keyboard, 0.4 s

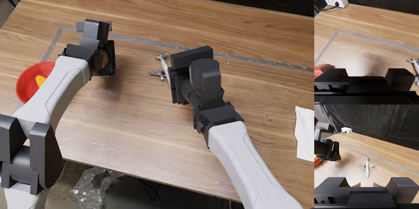R 68 639 388, -26 51 82, 95 0 30, 40. L -170 709 483, -6 78 62, 100 2 8, 36. Camera 751, 0 89 46, 100 0 0

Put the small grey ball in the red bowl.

R> f1 L> a45 r17 s12 i1 e6 j3 x36
